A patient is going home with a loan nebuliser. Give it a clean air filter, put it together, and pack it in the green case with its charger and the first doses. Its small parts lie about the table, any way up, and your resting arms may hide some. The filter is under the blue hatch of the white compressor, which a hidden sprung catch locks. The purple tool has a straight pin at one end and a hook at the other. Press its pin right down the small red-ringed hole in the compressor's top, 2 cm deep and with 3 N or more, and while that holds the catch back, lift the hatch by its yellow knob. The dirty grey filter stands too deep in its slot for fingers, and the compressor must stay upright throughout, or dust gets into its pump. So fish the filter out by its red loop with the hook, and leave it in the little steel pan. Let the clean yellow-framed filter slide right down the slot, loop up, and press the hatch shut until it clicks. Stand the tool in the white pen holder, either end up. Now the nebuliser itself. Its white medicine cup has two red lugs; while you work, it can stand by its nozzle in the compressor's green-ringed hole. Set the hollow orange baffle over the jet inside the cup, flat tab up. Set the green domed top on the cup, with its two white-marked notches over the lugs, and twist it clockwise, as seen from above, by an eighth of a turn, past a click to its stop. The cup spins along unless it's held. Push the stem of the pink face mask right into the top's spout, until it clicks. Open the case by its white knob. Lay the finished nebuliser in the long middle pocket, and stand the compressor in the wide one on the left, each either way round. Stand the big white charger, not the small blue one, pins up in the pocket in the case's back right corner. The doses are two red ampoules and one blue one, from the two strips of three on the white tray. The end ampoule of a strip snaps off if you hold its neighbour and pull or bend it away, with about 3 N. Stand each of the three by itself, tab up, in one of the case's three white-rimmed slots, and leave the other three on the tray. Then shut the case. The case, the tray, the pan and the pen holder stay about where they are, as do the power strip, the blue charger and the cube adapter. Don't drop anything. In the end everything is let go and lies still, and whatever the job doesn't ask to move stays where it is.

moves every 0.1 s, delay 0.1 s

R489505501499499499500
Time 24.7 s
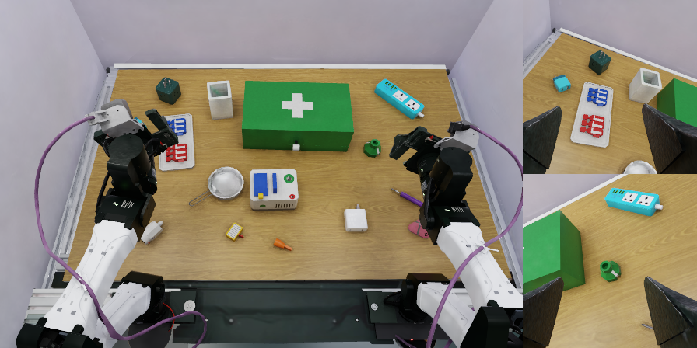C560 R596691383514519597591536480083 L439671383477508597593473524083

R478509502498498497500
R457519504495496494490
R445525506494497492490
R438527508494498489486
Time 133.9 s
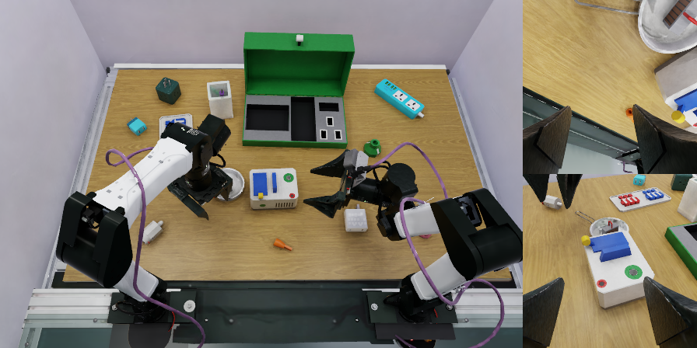C560 R532704361403498526526500597082 L471714348497600505554498584071

L451506489502441487511
L451507489502442488508
L451507489502442488500
L450509488502443489500
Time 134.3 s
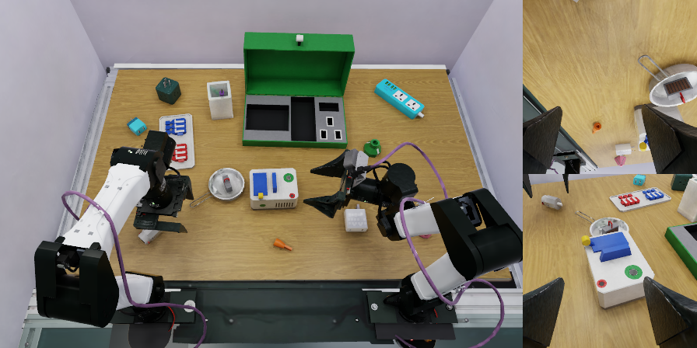C560 R532704361403498526526500597082 L454717344503600504495496600082

L450509487502444489500
L454509488503449490500
L460508489503455490500
L472506492503467492500
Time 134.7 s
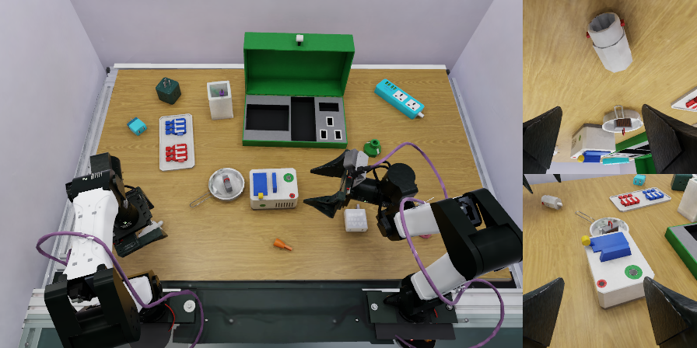C560 R532704361403498526526500597082 L436720339508599507436500577082

L480504496503476494500
L492502499504487496500
L498501501504493498500
L501501500503497498500
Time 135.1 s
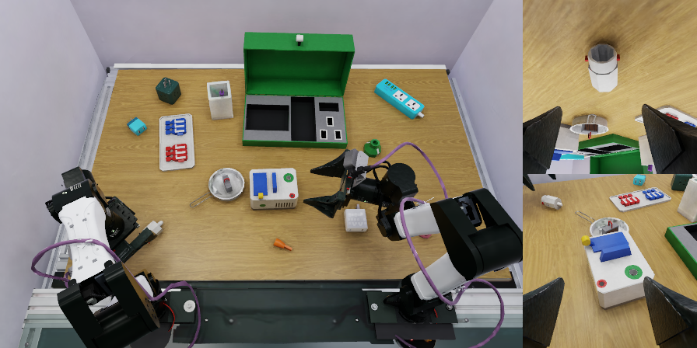C560 R532704361403498526526500597082 L432721339510599509426502567082

L501500501503498499500
L501500501503498499500
L501500501503499500500
L501500500503499500500
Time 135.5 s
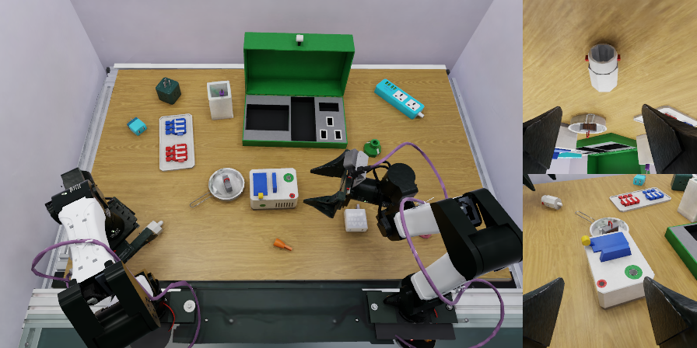C560 R532704361403498526526500597082 L432721339511599510425502566082

hold
hold
hold
hold
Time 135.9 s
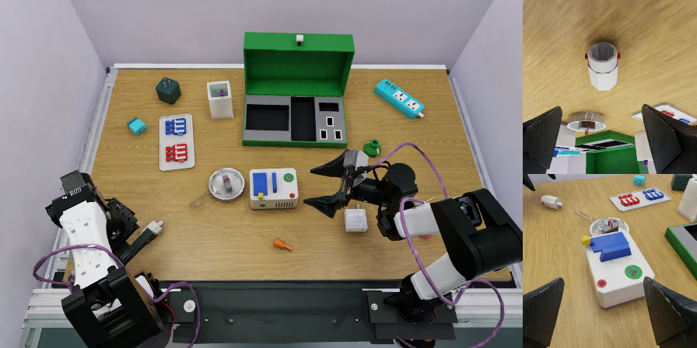C560 R532704361403498526526500597082 L432721339511599512425500566082

hold
hold
L502511502500500500490
L504521505501500499490
L506531508501500499490
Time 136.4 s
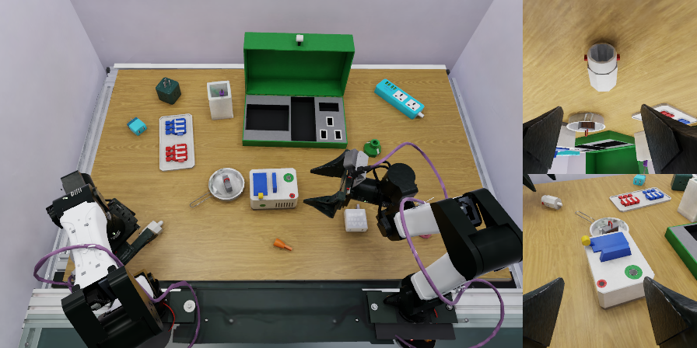C560 R532704361403498526526500597082 L433724339511599512424501565073

L506534512
L504529515503500501500
L501524515504500501500
L498516514504499502500
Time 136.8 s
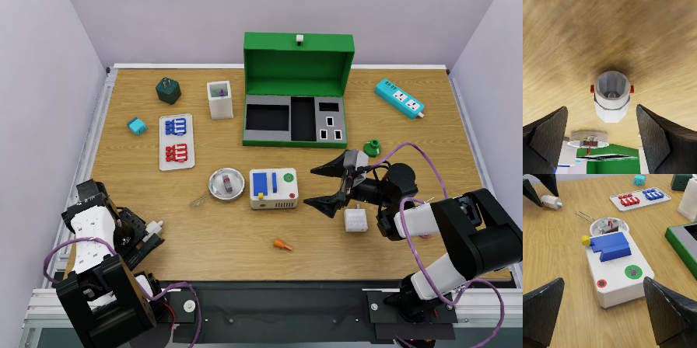C560 R532704361403498526526500597082 L435735340513599511424503565070

L498512511504500502500
L500506509503500501500
L500503506
L501501504501501500472
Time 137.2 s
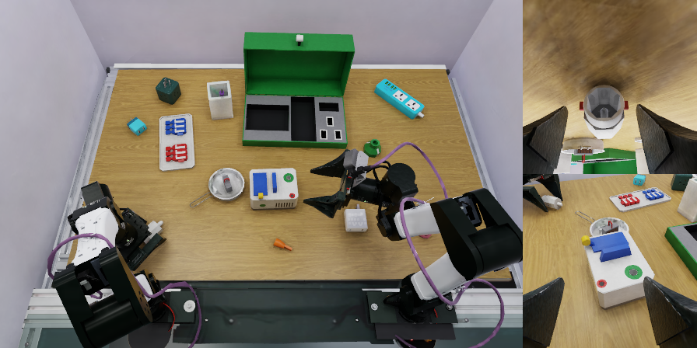C560 R532704361403498526526500597082 L434737341512598513423500564070

L502500503500501500472
L502501501500501500480
L502501501
hold
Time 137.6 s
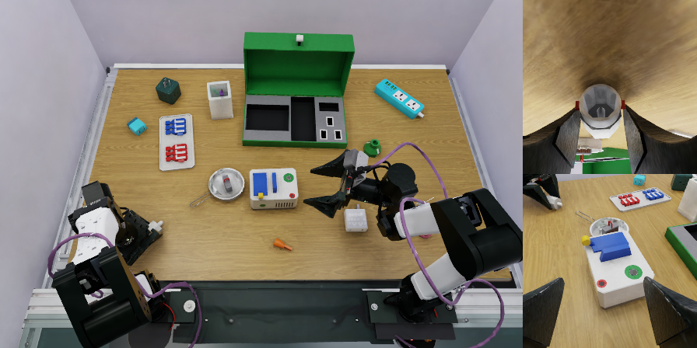C560 R532704361403498526526500597082 L435737342511598514424500565042

hold
hold
L500500500499500500460
L500500500500500500460
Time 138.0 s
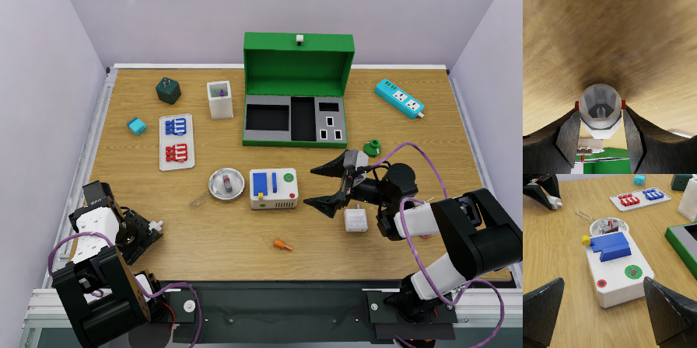C560 R532704361403498526526500597082 L435737342512598514424500565034

L500500500500500500467
L500499499500500500467
L500500499500500500467
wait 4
R509498501497505499500 L500489499
R517495502493510497500 L500478499499501501490
R536490505486522493500 L501467501500509507490
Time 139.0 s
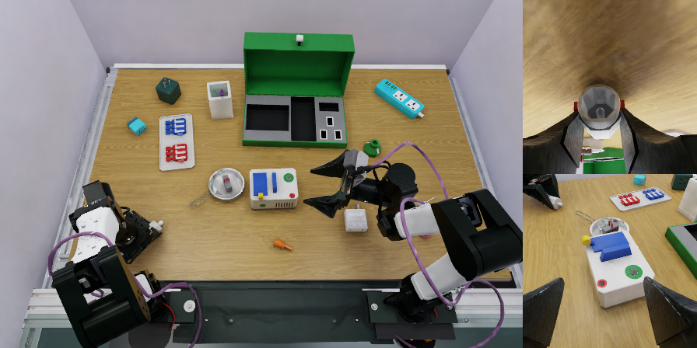C560 R534701361404499529529501596082 L435735342512598513424500565034

R551490507479531489500 L502458504500518514490
R564498509470539484500 L504457505500530523490
R570510509462543480500 L504460501498538530490
R575514512456545476500 L502462498498541535490
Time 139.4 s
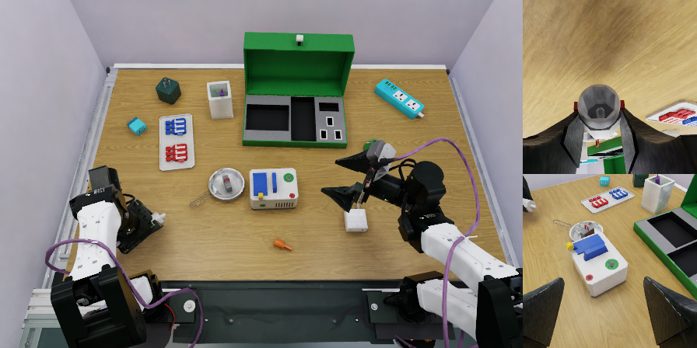C560 R547691362416506553553505584082 L439725345502599515443488582034

R583514509454547473500 L498462498500542538490
R589512503452547469500 L496461500503540539490
R591509496453545466500 L496460503506539540490
R584511490455539467500 L501461508509537540490
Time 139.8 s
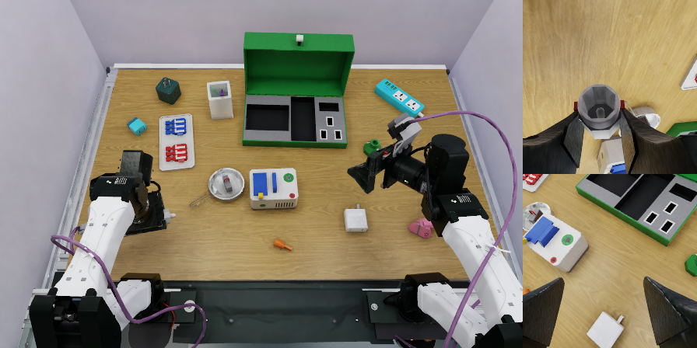C560 R568685369449542575585514551082 L444716344480595522491476597034

R575518486457532469500 L506462513511535539490
R558523481464523476500 L515464519514532538490
R545517480473517481500 L520465525516530537490
R529506482484510487500 L530468531518528536490
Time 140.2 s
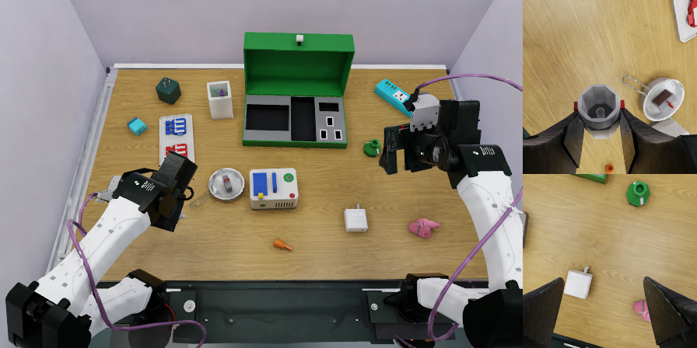C560 R585689368481576562597505523082 L453709345466584543540472587034

R519501488491506492500 L537469536521526534490
R512500493495503495500 L549470542523524532490
R509500497498502496500 L559470546525523529490
R506498499499501497500 L570470551528522526490
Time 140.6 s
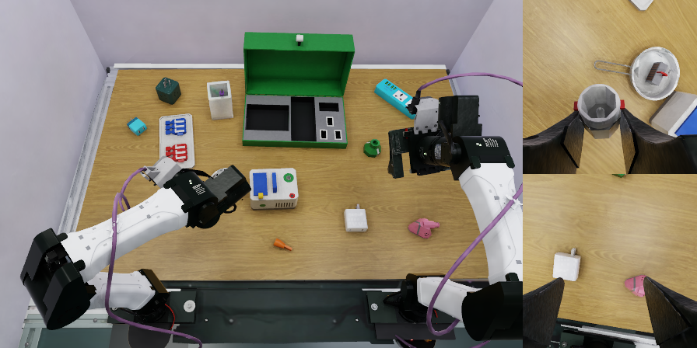C560 R588689365488581557598502519082 L469707352460566563572481566034

R505497501 L577470553529522524490
R504497501 L589468557531521524490
R503497501 L599467559533521524490
R502499500 L593467555531517521490
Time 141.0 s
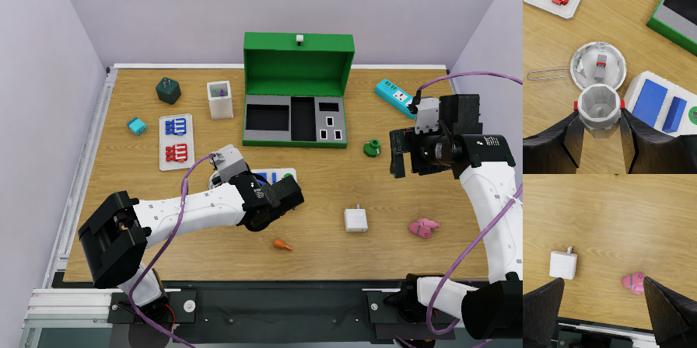C560 R589689365490582557598500518082 L499708366468541585592492538034

L581468547528512517490
L560468538523505510490
L547470532519501504490
L532480522515498501490
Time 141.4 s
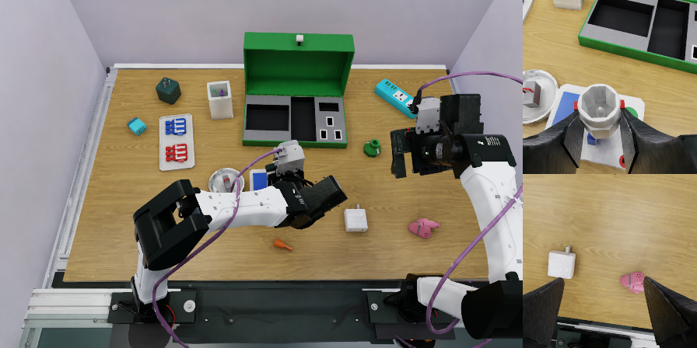C560 R589689365490582557598499518082 L517707375475527593597498526034

L522491516512497500490
L513498511510496499490
L508502508509496498490
L505495506508496498490
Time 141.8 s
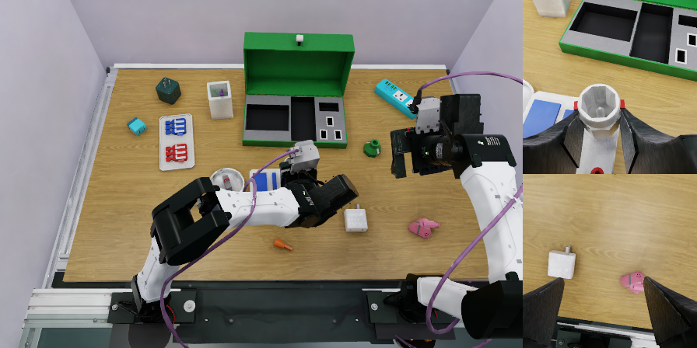C560 R589689365490582557598499518082 L522712378476523594597499525034

L502490505508496498490
L499488504508496499490
L499488504507496500490
L498488503507495500490
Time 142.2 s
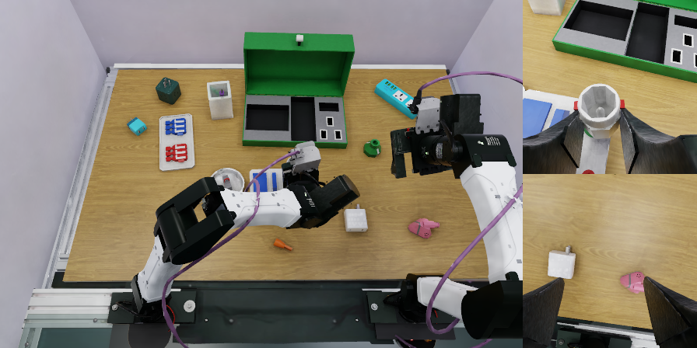C560 R589689365490582557598499518082 L523712378477523595597496525034

L497489502507495501490
L498490502506496501490
L499490502505497500490
L501491502504498499490
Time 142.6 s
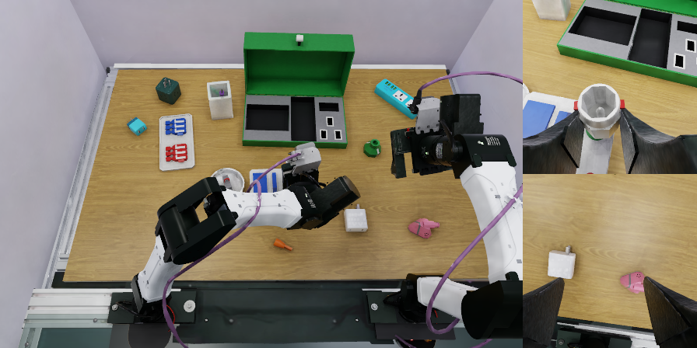C560 R589689365490582557598499518082 L522711378473518595596497528034

L501493502
L502495502
L502497501
L502499501
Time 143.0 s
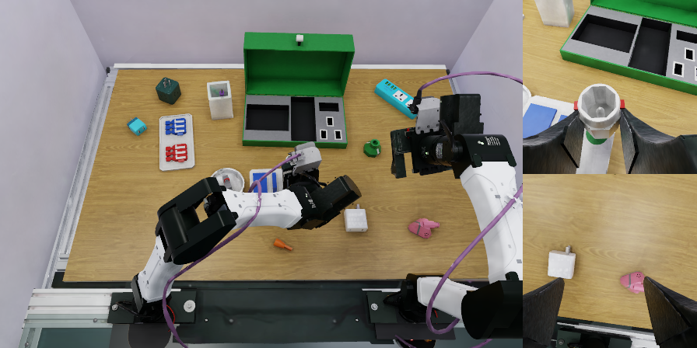C560 R589689365490582557598499518082 L522709379472516595596495529034

hold
hold
hold
L498503497498500500490
